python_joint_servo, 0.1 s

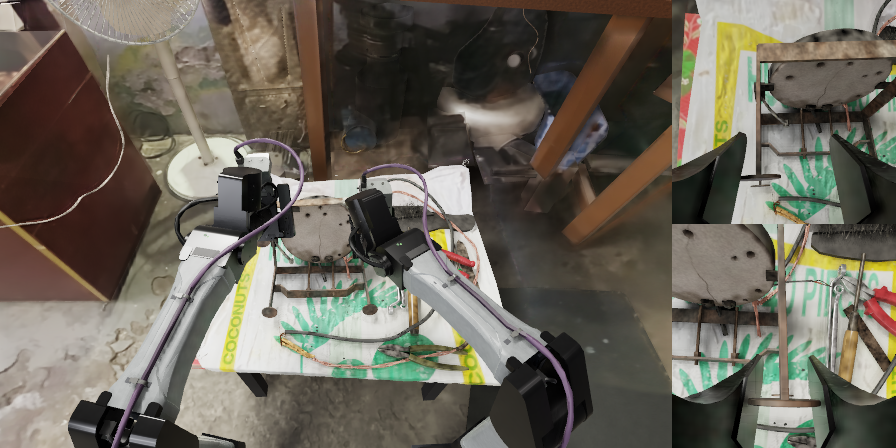R joints 29 92 81 -31 22 18, 401 -63 217, 77 1 -63, 3 -100 2, 36. L joints -13 85 84 -32 -6 -9, 419 145 284, 83 -9 -55, -6 -100 8, 68. Camera -50 15 854, 62 -1 -78, -3 -100 -2
right.servo_j([0.512, 1.608, 1.406, -0.549, 0.382, 0.307])
right.gripper.move(0.036)
left.servo_j([-0.227, 1.486, 1.461, -0.561, -0.100, -0.159])
left.gripper.move(0.068)

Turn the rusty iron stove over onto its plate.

right.gripper.move(0.000)
left.servo_j([-0.230, 1.463, 1.364, -0.552, -0.160, -0.162])
